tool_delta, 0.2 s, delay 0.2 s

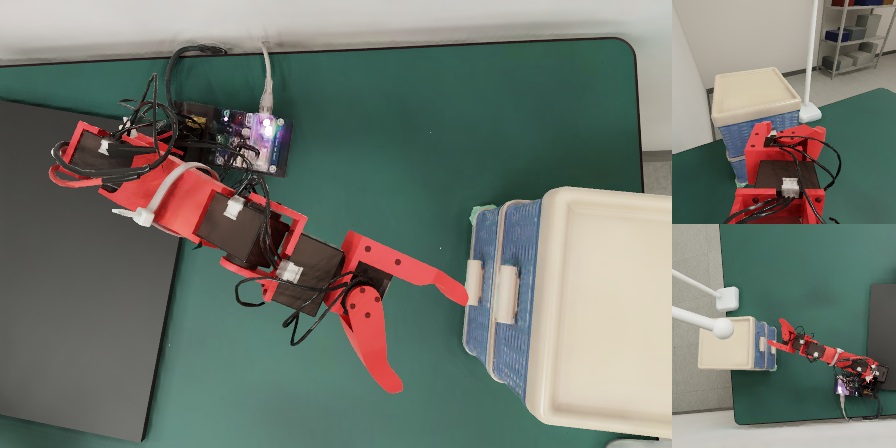R 38 253 -39, 88 27 -39, -41 2 -91, 46. Camera 432, -5 100 4, 100 5 0

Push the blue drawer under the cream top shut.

done
